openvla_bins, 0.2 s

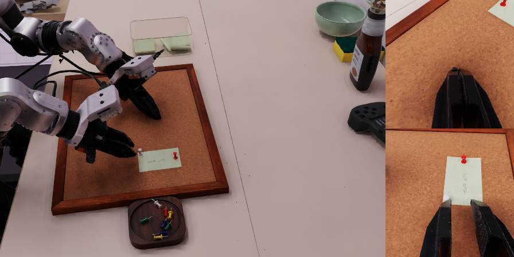R -113 35 798, 78 35 53, 22 63 -74, 19. L -76 -28 910, 65 76 1, -61 53 -59, 0. Camera 592, -1 -76 -65

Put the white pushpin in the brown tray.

126 126 131 127 126 128 61 128 128 128 128 128 128 0
